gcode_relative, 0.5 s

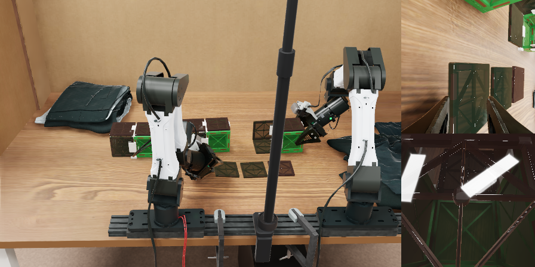R 380 -160 43, -5 75 -66, 100 8 1, 78. L 242 109 26, 50 -66 -56, 5 -63 78, 34. Camera -862 171 862, 84 -1 -54, -1 -100 0

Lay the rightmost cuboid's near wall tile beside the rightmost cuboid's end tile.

T1 G91 G1 X0.0 Y0.0 Z0.0 A0.0 B0.0 C0.0 S68.4
T2 G91 G1 X27.5 Y13.0 Z66.9 A0.0 B-11.9 C-2.5 S34.7
